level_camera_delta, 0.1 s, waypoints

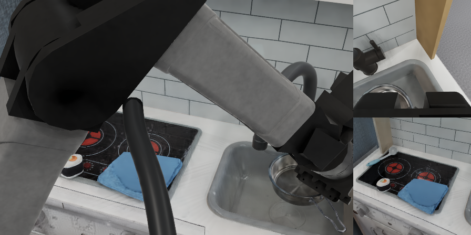R 226 472 449, 47 68 56, 72 8 -69, 6. Camera 570, 0 60 80, 100 0 0

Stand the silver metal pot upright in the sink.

R485543533500478499494
